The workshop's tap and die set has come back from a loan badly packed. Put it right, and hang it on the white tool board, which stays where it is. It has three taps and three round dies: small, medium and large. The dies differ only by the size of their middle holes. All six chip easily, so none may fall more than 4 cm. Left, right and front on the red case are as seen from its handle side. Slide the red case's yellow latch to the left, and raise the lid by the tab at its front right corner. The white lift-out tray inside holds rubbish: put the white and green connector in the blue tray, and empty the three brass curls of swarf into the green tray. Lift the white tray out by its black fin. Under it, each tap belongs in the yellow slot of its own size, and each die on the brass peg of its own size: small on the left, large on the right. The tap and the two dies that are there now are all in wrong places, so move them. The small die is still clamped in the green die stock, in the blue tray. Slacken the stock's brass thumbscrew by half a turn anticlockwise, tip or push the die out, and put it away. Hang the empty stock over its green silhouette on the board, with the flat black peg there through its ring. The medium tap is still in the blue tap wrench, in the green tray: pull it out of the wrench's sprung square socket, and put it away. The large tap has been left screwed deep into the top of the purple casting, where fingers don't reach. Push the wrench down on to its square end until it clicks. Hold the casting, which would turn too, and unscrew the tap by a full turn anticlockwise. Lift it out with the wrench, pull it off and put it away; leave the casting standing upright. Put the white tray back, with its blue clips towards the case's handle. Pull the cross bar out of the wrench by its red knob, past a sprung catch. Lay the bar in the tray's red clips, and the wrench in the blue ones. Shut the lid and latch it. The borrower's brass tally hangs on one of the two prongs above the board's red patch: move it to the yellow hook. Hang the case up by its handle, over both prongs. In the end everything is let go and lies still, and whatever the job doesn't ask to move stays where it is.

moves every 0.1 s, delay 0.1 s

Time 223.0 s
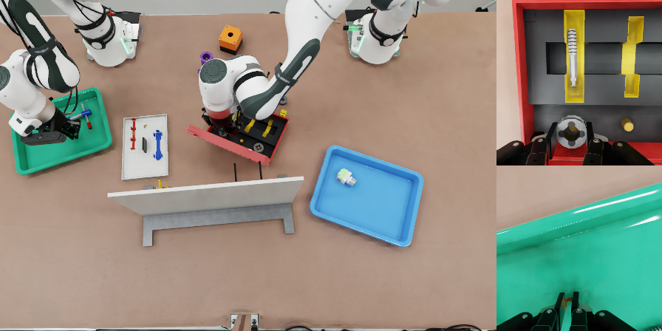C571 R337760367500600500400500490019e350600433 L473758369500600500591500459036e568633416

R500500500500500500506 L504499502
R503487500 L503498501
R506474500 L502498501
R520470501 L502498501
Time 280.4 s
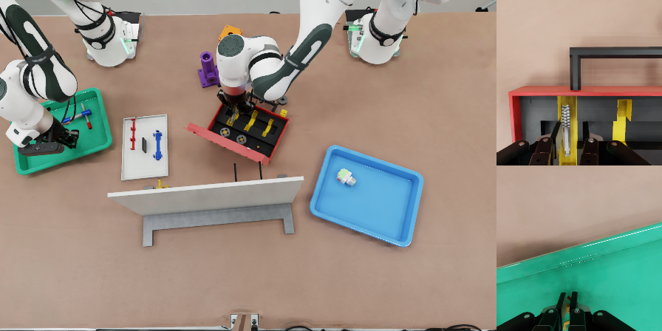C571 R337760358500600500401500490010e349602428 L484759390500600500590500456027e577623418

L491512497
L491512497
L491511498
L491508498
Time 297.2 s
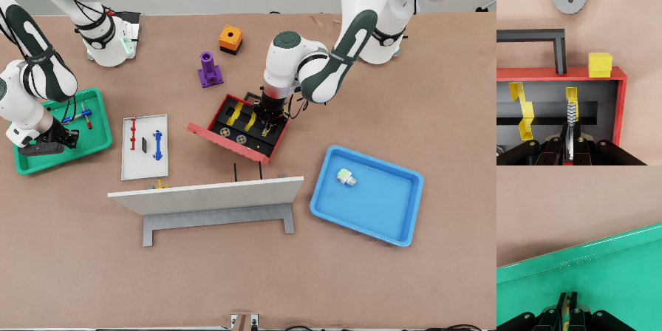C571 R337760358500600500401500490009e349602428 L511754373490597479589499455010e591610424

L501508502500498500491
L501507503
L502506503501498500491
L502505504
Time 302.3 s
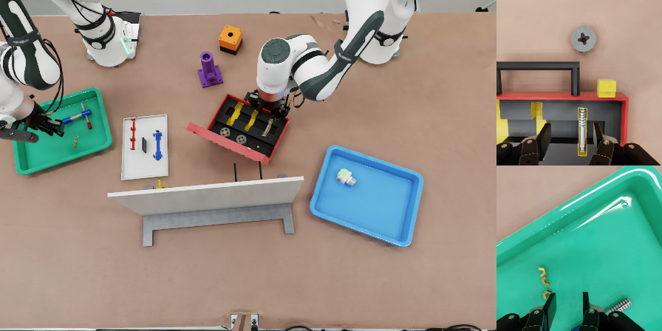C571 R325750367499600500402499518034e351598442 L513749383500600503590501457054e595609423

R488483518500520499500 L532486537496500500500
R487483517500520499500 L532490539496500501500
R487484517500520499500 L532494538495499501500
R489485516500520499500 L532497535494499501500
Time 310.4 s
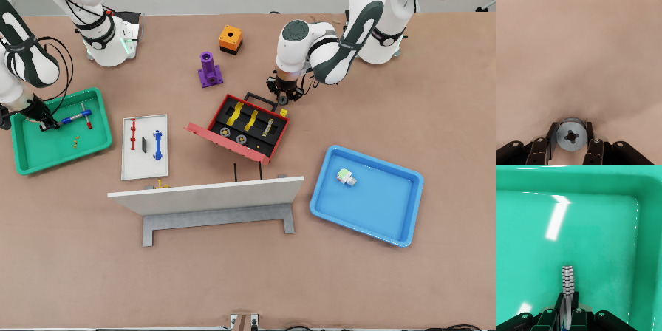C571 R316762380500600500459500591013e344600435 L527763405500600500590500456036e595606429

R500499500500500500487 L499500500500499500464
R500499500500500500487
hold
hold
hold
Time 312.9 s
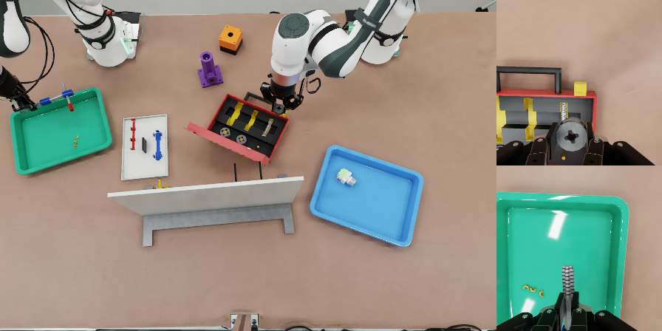C571 R317727380500600500459501591013e361596468 L520735377499600497591499459036e601602435

R497488499 L477530462504503499490
R497493499 L472538461504502499490
R497494499 L474536468504501499490
R497495499 L471538471504501499490
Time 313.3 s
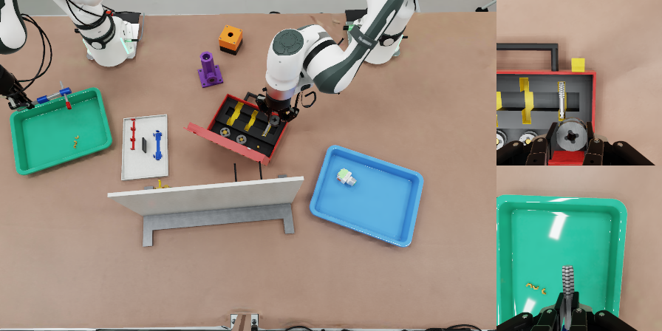C571 R316726380500600499459501591013e362596470 L515739369499600498590500457036e598606426

R497495499 L471536474503501499490
R497495499 L472533475
R498496499 L477531478
R498497500 L482530479
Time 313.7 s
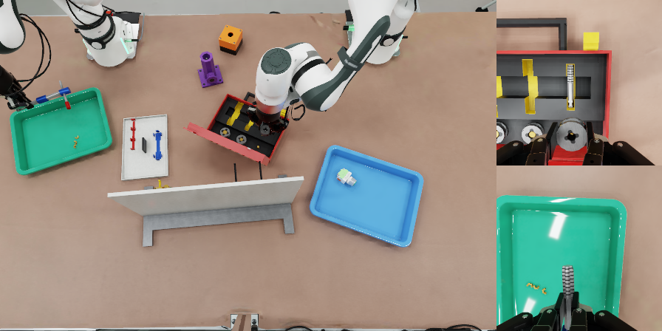C571 R316725379501600499459501591013e362596470 L508745364498600499590502457036e594613417

R499499501 L488530481
R499500501 L493529482
L496525484
L497524485
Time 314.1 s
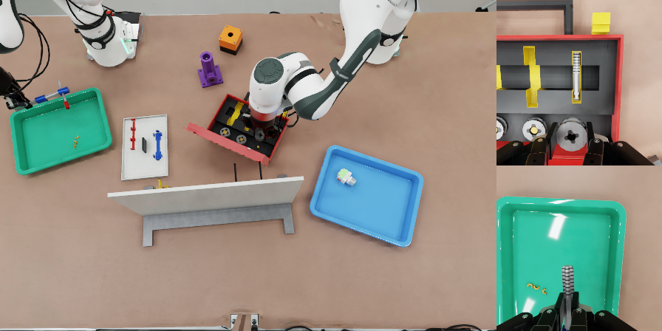C571 R316724379500600500459500591013e362596470 L505750362498600500590502457036e591617414

L497523485
L497521487
L497521487
L497521487
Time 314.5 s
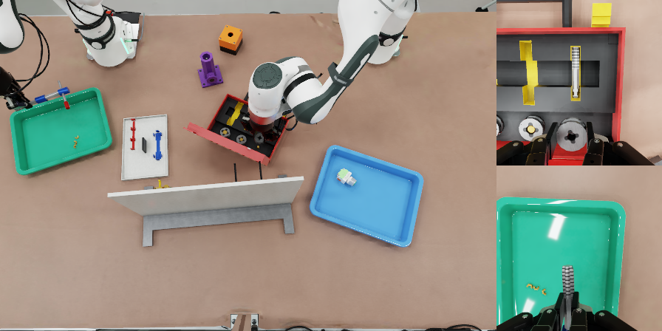C571 R316724379500600500459500591013e362596470 L504751360498600500590502457036e591618412

L497522486
L497522486
L497521487
L498520489
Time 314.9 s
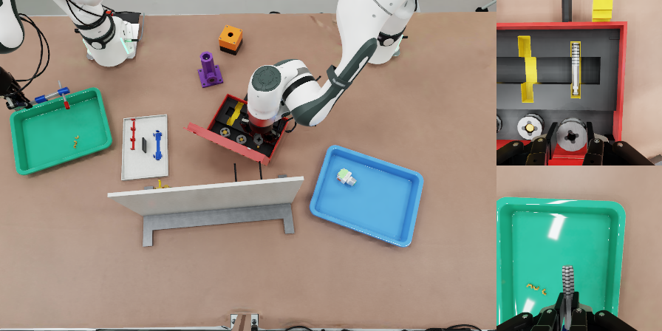C571 R316724379500600500459500591013e362596470 L504752359498600500590502457036e590619411

L499518490
L500517490
L500517490
L500517490
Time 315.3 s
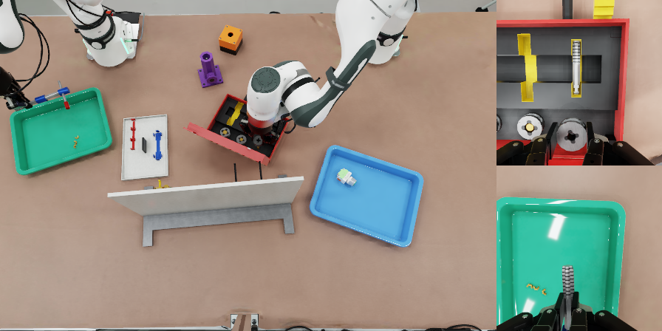C571 R316724379500600500459500591013e362596470 L504753359498600500590501457036e589621410

L499516492
L499514496
L499509498
L499503500
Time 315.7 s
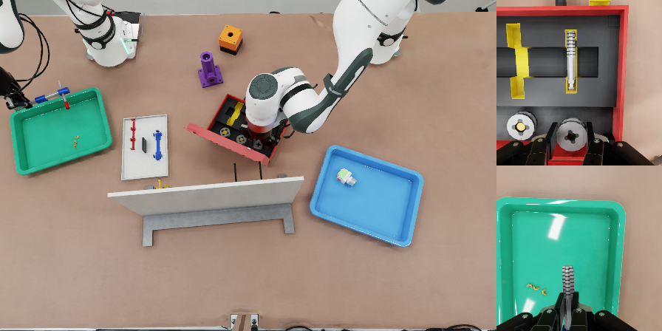C571 R316724379500600500459500591013e362596471 L503758357500600500590501457036e588623408

L500498501
L501496501
L502496502
L502497502
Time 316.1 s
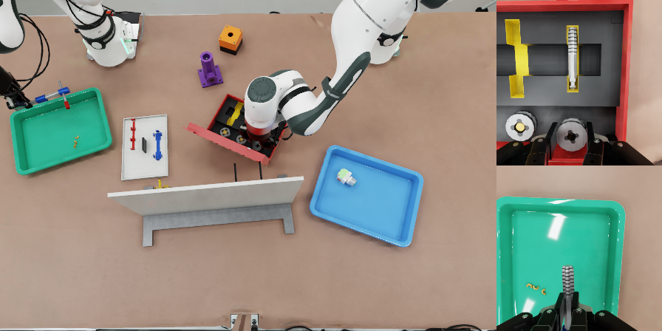C571 R316724380500600500459500591013e362596471 L503758356500600500590501457036e588624407

L503497501
L503497501
L503497501
L503497501
L503497501
L503497501
L503497501
L503497502
L503498502
L503499502
L502500502
hold
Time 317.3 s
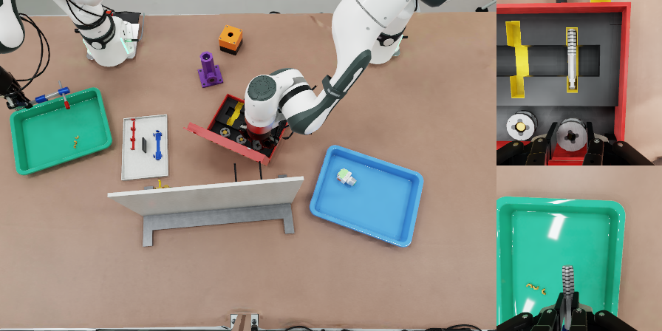C571 R316724380500600500459500591013e362596471 L503757357500600500590500456036e588624408

hold
R500500499500499500490e499500500
R501499498500497500490e499500500
R503498495500494500490e498500500
R505497493499489500490e497500500
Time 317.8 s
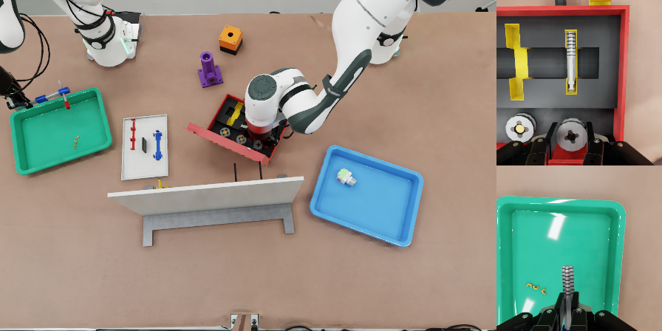C571 R316724379500600500458500591013e362596471 L504757357500600500590500457036e588623408

R506496489499485501490e496500499
R507495486499480501490e495500499
R509494484499477501490e494499498
R511493481499473501490e493499497
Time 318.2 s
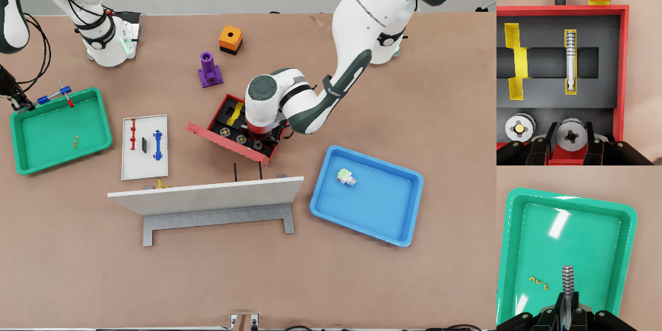C571 R320724376498600499444500583013e361596471 L504757357500600500590500457036e588623408

R513492478499470501490e492499496
R515491475499466502490e491499495
R518491473499464502490e490499493
R520492472499461503490e489499491
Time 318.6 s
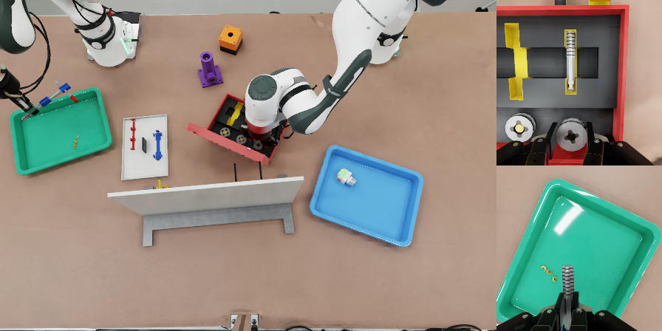C571 R325721371496600496421500561013e360596472 L504757357500600500590500457036e588623408

R522492470499459503490e489499490
R525492469499456504490e488498487
R527492468500454504490e488498485
R530493467500452505490e489498483
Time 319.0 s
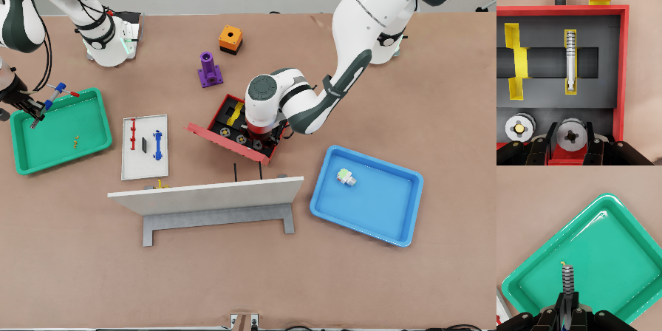C571 R336717362495599491401496516013e357596472 L504757357500600500590500457036e588623408

R533493466500451505490e489498480
R535494465500449506490e490498478
R537494465500448507490e491498475
R540495465500447508490e493498473
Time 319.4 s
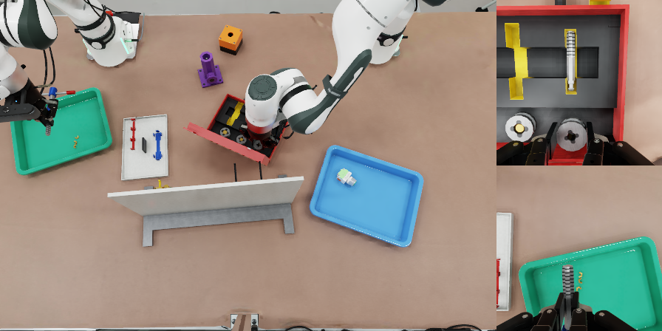C571 R346714356494599486405490472013e354596472 L504757357500600500590500457036e588623408

R543496465500446508490e494498470
R546496465500445509490e496497468
R548497466500445510490e498498467
R550497467500445511490e500498466
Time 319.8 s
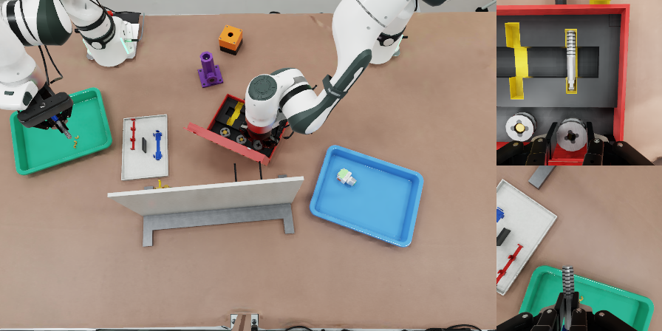C571 R362710349496598480435482426013e351596470 L504757357500600500590500457036e588623408

R552496468500445512490e502498466
R554496470499444512490e504498466
R556496472498445513490e506498467
R558496475498445513490e508499468
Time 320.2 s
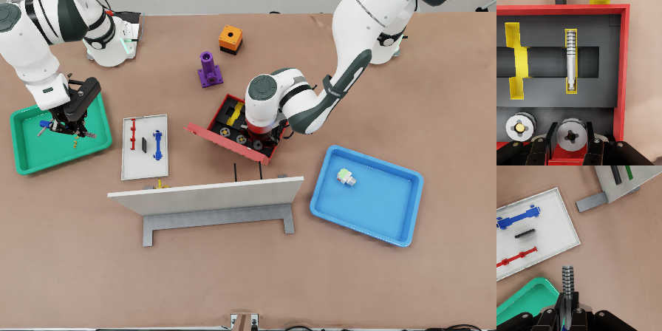C571 R379706344499597475487475404013e349596466 L504757357500600500590500457036e588623408

R559496478497446514490e510499469
R560496480497447514490e511499470
R560496482496448514490e513499471
R560496485496449515490e515499472
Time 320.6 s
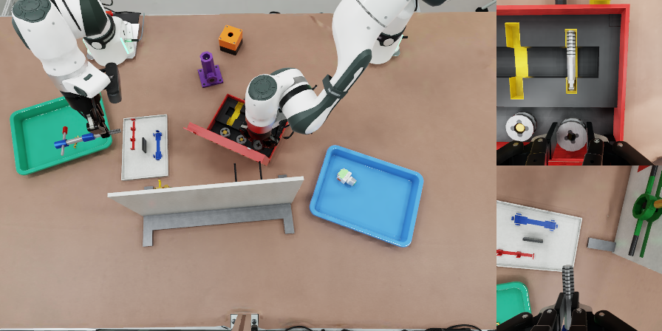C571 R398702342503595470542472414013e349596462 L504757357500600500590500457036e588623408

R559496487495450515490e517499473
R559496489495452515490e518500474
R558497491495454514490e519500476
R556497493494455514490e520500477
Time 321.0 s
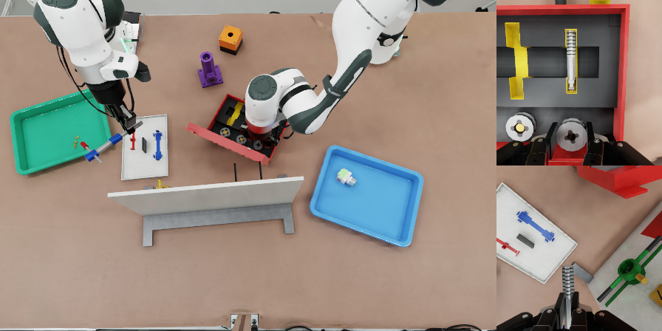C571 R417699344508594467581475447013e349596459 L504757357500600500590500457036e588623408

R554497494494457514490e521500478
R552498495493460514490e522500480
R550498496493462513490e522500481
R547499497493465512490e523500482
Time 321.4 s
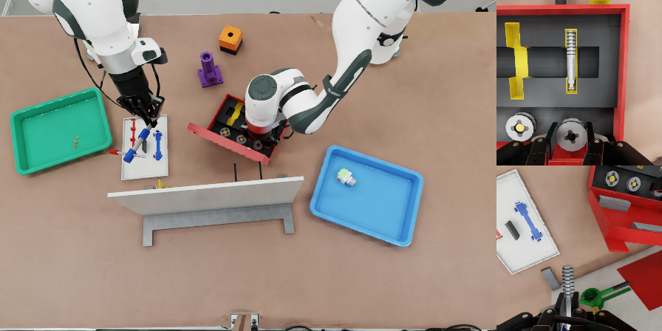C571 R432695347513593464597482487013e350596456 L504757357500600500590500457036e588623408

R544500497494467512490e523500484
R540500497494470512490e523500485
R536501497494473511490e522500486
R533501496494477510490e522500487
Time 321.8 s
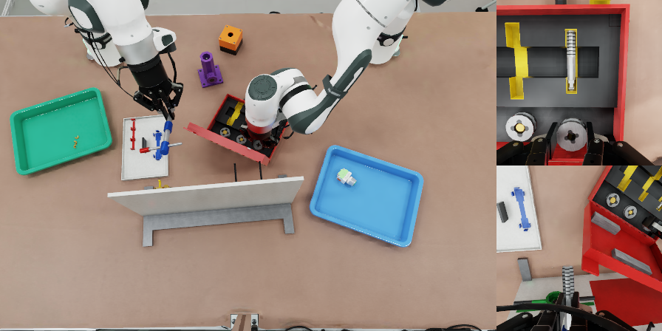C571 R445693352517591463597491521013e352596454 L504757357500600500590500457036e588623408

R528502495495480509490e522500489
R524503493495483508490e521500490
R520504491496487507490e521500490
R515505489497491506490e520500491
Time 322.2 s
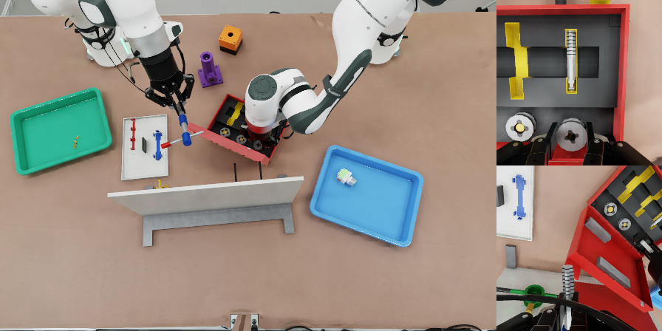C571 R450692354518591463594495535013e352596453 L504757357500600500590500457036e588623408

R511506487497494505490e519500492
R508506486498496504490
R507506485498497504490
R506506486498497504490
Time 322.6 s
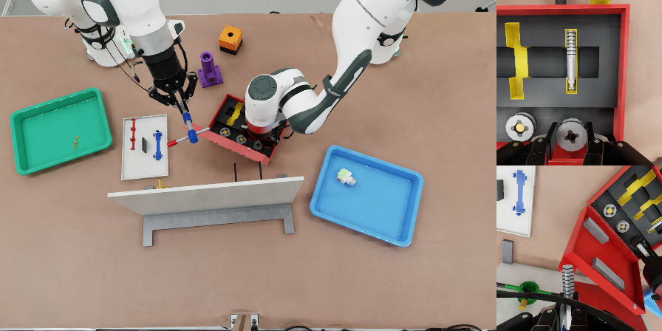C571 R451692354519591462592497538013e353596453 L504757357500600500590500457036e588623408

R507507486498498503490
R506507488499498503490
R505508491
R503506495
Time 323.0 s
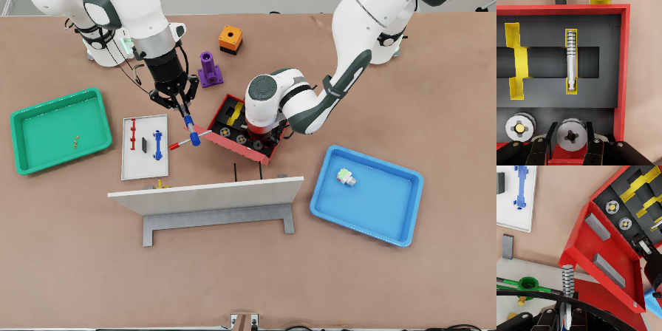C571 R452693351517591461592500540013e356596452 L504757357500600500590500457036e588624408

R502503499
hold
R499498503
R498498504
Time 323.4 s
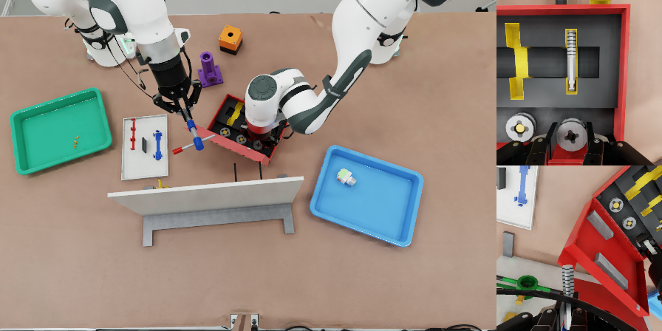C571 R453694350516591461591501541013e359596451 L504757357500600500590500457036e588624408

R498498504
R498498504
R498498504
R498498504
R498498504
R498498504
R498499504
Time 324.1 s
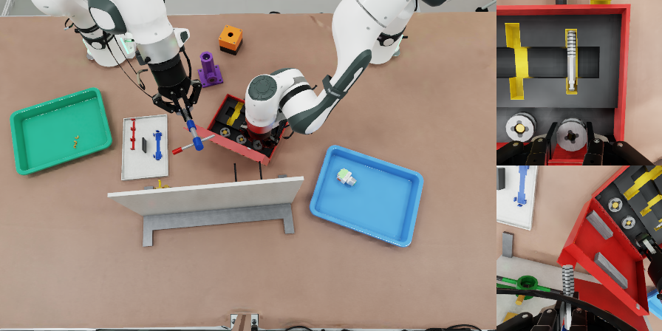C571 R453693350517591461592500540013e358596451 L503757357500600500590500457036e588624408

R498500504
R497502504
R498502503
R499502502
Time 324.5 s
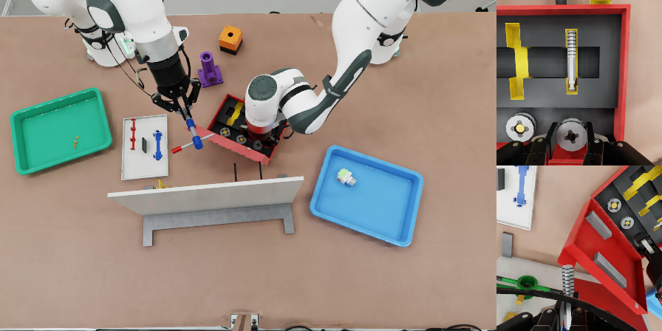C571 R453693351517591462591500540013e357596451 L503757357500600500590500457036e588624408

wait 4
L499500500
L499501500
L499502500
L499502500
L499503500
L499503500
L499502500
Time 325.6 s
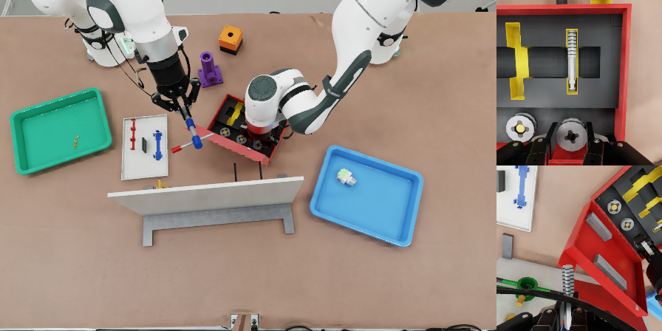C571 R453694351517591462591500540013e357596451 L503758357500600500590500457036e588624408

L499502500
L499502500
L499502500
L500502500499504499490
L500502499499508499490
L500501499499510499490
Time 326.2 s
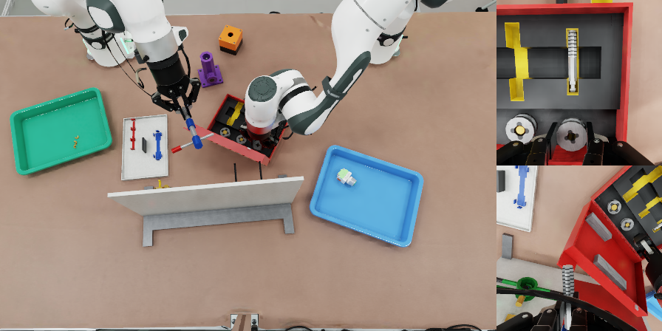C571 R453694351517591462591500540013e357596451 L503758357500600501589501454036e588624407

L500502499499511499490
L500502499499501499490
L500502499499491499490
L500503499499485499490
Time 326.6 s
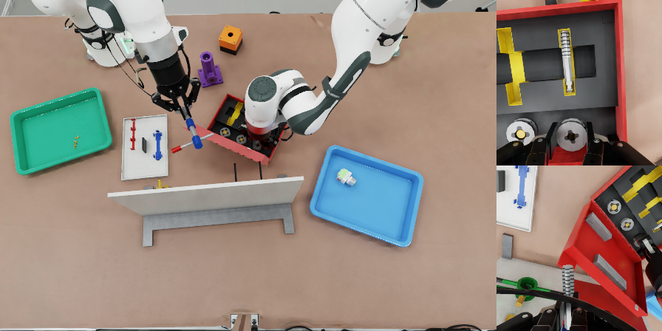C571 R453694351517591462591500540013e357596451 L503758357499600501587501451036e588624407

L500503499499481499490
L500503499499492499490
L500503499499503499490
L500503499499505499490
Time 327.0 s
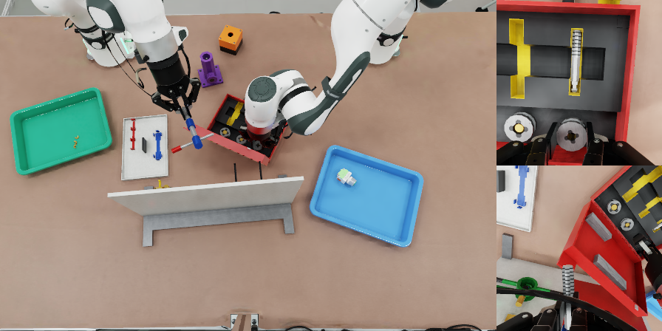C571 R453694351517591462591500540013e357596451 L503759357500600501592500460036e588624407

L500502499499504499490
L499502499
L499502499
L499502499
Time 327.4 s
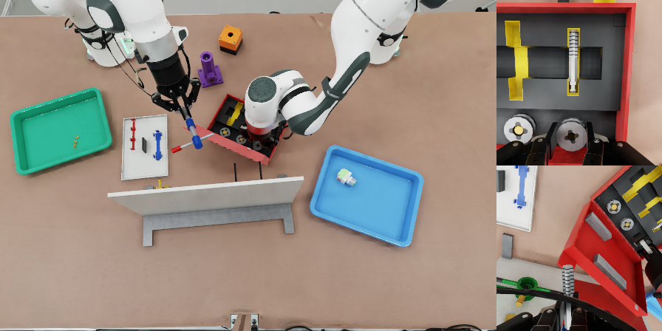C571 R453693351517591462591500540013e357596451 L503759357500600501591501458036e588625407

hold
hold
hold
hold
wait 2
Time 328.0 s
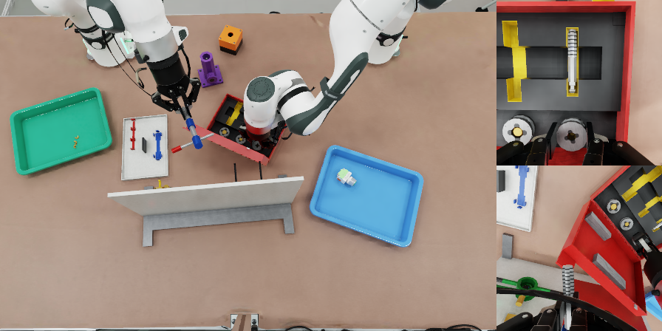C571 R453693351517591462591500540013e357596451 L503759357500600500590500457036e587625407

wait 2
L502501500
L502503500
L502505500
L503507500
L503506500
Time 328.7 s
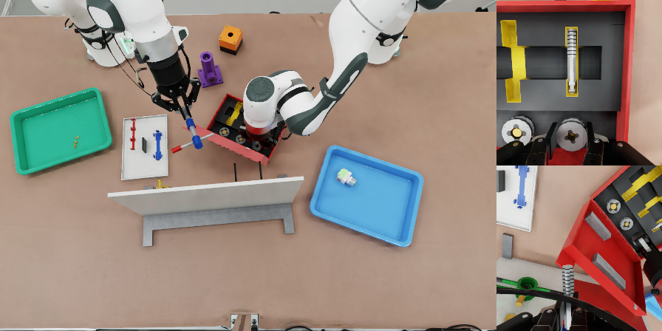C571 R453693351517591462591500540013e357596451 L503760357501600500590499456036e587625407

L502504500
L502502500500499501515
L502501500500499501515
L502501500500499500515
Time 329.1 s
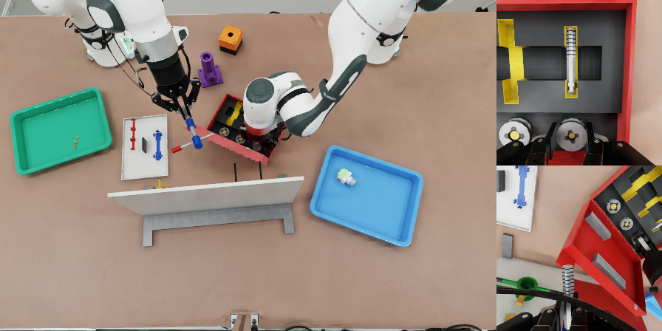C571 R453693351517591462591500540013e357596451 L503761357500600500590500456041e587626407

L502501501500500500510
L502501501
L502501501
L502501501
L502501501
L502500501
L502500501
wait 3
L501489500
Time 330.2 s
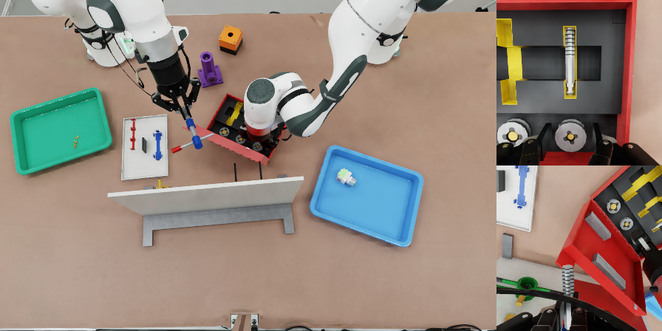C571 R453693351517591462591500540013e357596451 L503761357501600500590500457051e587625407

L501479500
L500467501
L501455501
L504448505503493499493
L507446510507486498493
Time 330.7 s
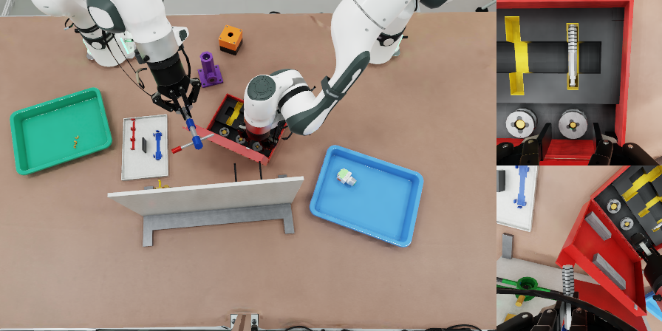C571 R453694351517591462591500540013e357596451 L502754355499600499591501458051e589623408

L508452514510479498493
L507458515511476498500
L505464515512474498500
L503467515512474497500
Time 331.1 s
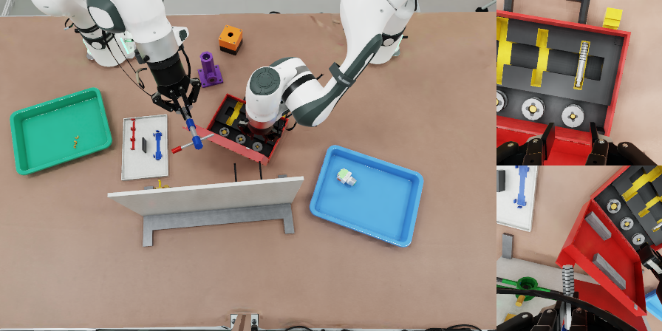C571 R453694351517591462591500540013e357596451 L504743358499600507598502479044e591618412

L502468515512474497500
L501467516513474496500
R503506511498503500490 L501466516513474496500
R506512521497505500490 L500465515513474496500
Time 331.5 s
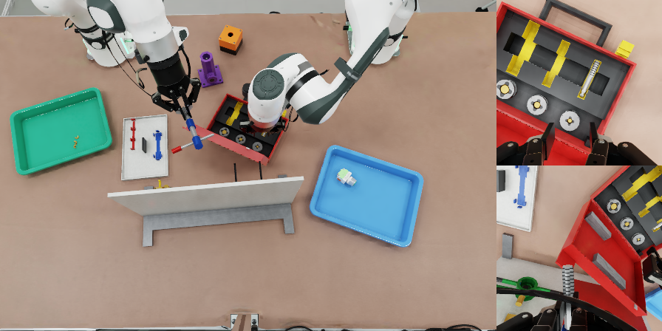C571 R453693351517591462592500540013e358596451 L505737360500599517600500505044e593616413

R510519533495506500490 L500467514512477496500
R511523540494506499490 L500470513511479496500
R510524541494506499490 L500472513510482496500
R510522541494505498490 L499473513510483496500
